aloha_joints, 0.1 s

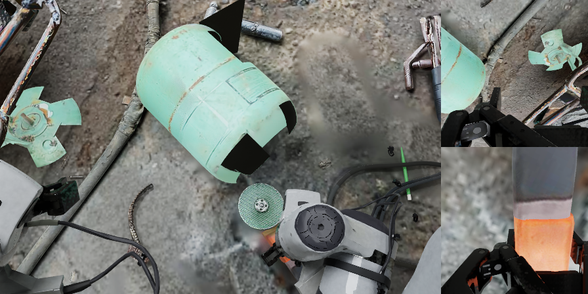R joints 11 2 39 -164 -9 165 29, 223 -33 30, 0 0 -100, -44 90 0, 57. L joints 0 -64 9 -160 7 125 3, 346 365 395, 48 2 -88, 1 100 3, 87. Camera 181 123 945, 31 -6 -95, -18 -98 0
[0.005, -1.119, 0.160, -2.793, 0.127, 2.184, 0.047, 0.99, 0.186, 0.041, 0.674, -2.860, -0.158, 2.888, 0.515, 0.65]

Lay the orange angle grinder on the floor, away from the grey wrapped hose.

[0.005, -1.119, 0.160, -2.793, 0.127, 2.184, 0.047, 1.00, 0.212, -0.111, 0.747, -2.885, 0.205, 2.798, 0.265, 0.19]
